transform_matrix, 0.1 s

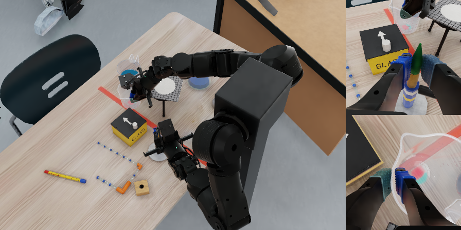R 438 -11 93, 37 39 -84, 82 -57 10, 4. L 253 61 156, 85 -41 -34, -44 -90 1, 12. Camera -186 544 1206, 35 -44 -83, -78 -63 1
right matrix: 0.440 0.816 0.375 0.438 0.723 -0.570 0.392 -0.011 0.533 0.099 -0.840 0.093; gripper: 0.004
left matrix: 0.309 -0.436 0.845 0.253 -0.143 -0.900 -0.412 0.061 0.940 0.007 -0.340 0.156; gripper: 0.012

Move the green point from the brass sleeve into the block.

right matrix: 0.446 0.814 0.373 0.435 0.723 -0.573 0.387 -0.015 0.528 0.097 -0.844 0.083; gripper: 0.000
left matrix: 0.306 -0.435 0.847 0.253 -0.140 -0.900 -0.412 0.063 0.942 0.008 -0.336 0.173; gripper: 0.000
